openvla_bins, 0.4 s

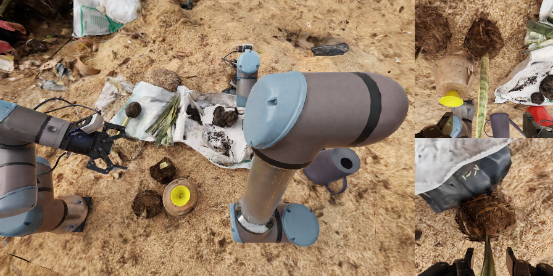R 186 -346 855, 15 -29 95, -83 -56 -4, 46. L -247 53 538, 74 34 57, 16 -93 34, 88. Camera 788, -1 -38 -93

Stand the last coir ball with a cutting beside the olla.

128 128 127 128 128 128 132 128 128 128 128 128 128 255
